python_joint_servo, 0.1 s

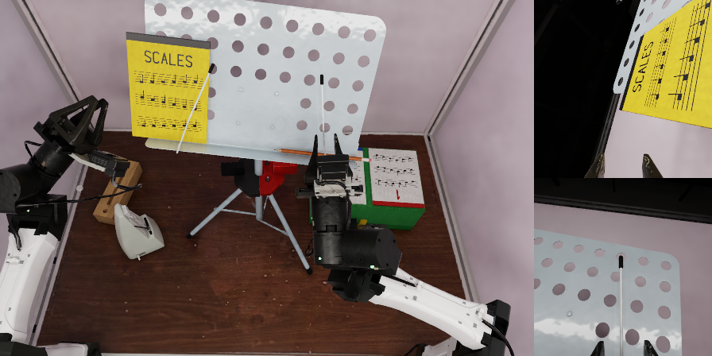R joints 66 89 94 42 53 -49, 277 -109 585, 90 5 44, -1 -99 13, 27. L joints -3 77 81 40 39 75, 351 279 584, 54 -66 52, 53 -22 -82, 27. Camera -123 -12 1113, 53 0 -85, 1 -100 1
right.servo_j([1.155, 1.561, 1.648, 0.738, 0.927, -0.851])
right.gripper.move(0.027)
left.servo_j([-0.046, 1.343, 1.406, 0.696, 0.683, 1.309])
left.gripper.move(0.027)

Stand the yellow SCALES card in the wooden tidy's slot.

right.gripper.move(0.028)
left.servo_j([0.069, 1.555, 1.542, 1.045, 1.031, 1.373])
left.gripper.move(0.028)
